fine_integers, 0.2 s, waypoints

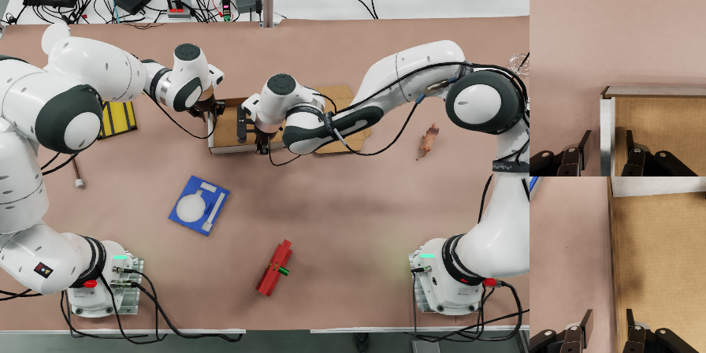R 386 46 43, -2 21 -98, 100 4 -1, 40. L 515 227 22, 0 0 -100, 10 -100 0, 40. Camera -91 14 1037, 34 1 -94, 0 -100 -1
38626,4600,4305,-20632,-21384,-2143,3961,51492,22730,2175,31333,1525,22,4012

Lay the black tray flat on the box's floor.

39039,4543,4695,-20699,-21451,-2192,3963,51165,22799,2396,31370,1642,-58,4007
